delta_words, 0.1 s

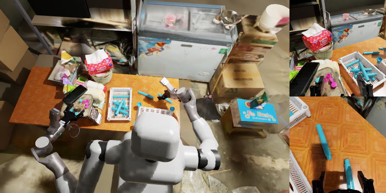R 148 1169 625, -44 79 43, 69 0 72, 70. L -385 953 412, 42 27 87, 90 3 -44, 70. Camera 1257, 1 89 46, 100 -1 0

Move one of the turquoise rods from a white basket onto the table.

R right 27 down 28 away 2 tipnear 6 ccw 6 tipright 7
